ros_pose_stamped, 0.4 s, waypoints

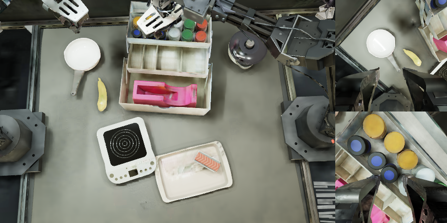R 273 -5 177, 12 10 -99, 61 -79 -1, 34. L 261 235 252, 0 -1 -100, -67 -75 0, 38. Camera -185 -2 943, 27 -1 -96, -4 -100 0
right_pose: {position: {x: 0.2729, y: -0.0053, z: 0.1768}, orientation: {x: -0.944, y: -0.322, z: -0.071, w: 0.027}}
right_gripper: {position: 0.0344}
left_pose: {position: {x: 0.2605, y: 0.2348, z: 0.2516}, orientation: {x: 0.934, y: -0.357, z: 0.000, w: 0.003}}
left_gripper: {position: 0.0375}

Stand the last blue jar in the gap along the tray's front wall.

right_pose: {position: {x: 0.2616, y: -0.0349, z: 0.2368}, orientation: {x: -0.944, y: -0.323, z: -0.065, w: 0.023}}
left_pose: {position: {x: 0.2605, y: 0.2348, z: 0.2516}, orientation: {x: 0.934, y: -0.358, z: 0.002, w: 0.004}}
left_gripper: {position: 0.0369}
